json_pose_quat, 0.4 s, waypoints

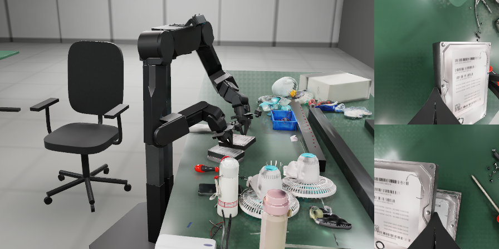R 375 12 95, 41 25 -88, -8 -95 -31, 0. L 399 122 113, 29 -40 -87, -29 -90 32, 0. Base. Camera 976 -1624 828, -42 84 -34, 89 45 0
{"right": {"position": [0.375, 0.012, 0.095], "rotation": [0.145, -0.966, 0.070, -0.203], "gripper": 0.000}, "left": {"position": [0.399, 0.122, 0.113], "rotation": [0.187, 0.960, -0.116, 0.175], "gripper": 0.000}, "base": [0.000, 0.000, 0.000]}

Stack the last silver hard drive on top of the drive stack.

{"right": {"position": [0.330, -0.007, 0.089], "rotation": [0.144, -0.964, 0.086, -0.206]}, "left": {"position": [0.360, 0.101, 0.109], "rotation": [0.195, 0.955, -0.136, 0.175]}}
